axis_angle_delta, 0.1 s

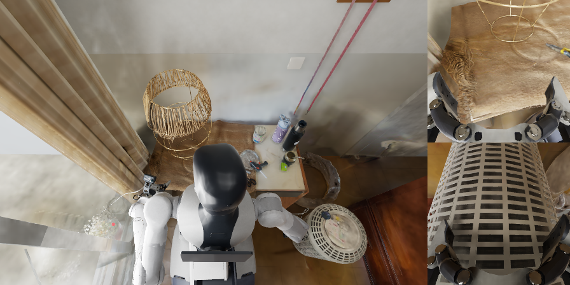R -4 -646 -309, 0 -50 -87, 100 0 1, 126. L 247 343 150, 92 -26 -29, -27 -96 0, 126. Camera -196 -3 1348, 50 1 -86, 1 -100 -1

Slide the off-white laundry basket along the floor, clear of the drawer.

right position: -0.1 -1.5 0.4; rotation: -0.97 0.21 -0.15 0.9
